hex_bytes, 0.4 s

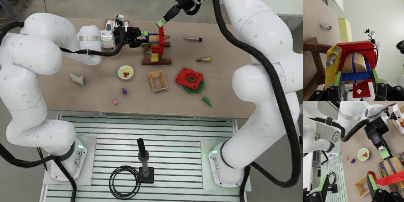R 45 766 680, -74 58 -34, 18 65 74, 76. L -12 932 739, 100 -1 4, -1 -100 -1, 60. Camera 1076, 1 92 38, 100 -1 0

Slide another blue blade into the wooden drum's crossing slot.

80080080080080080020A8058017C4800800800C67
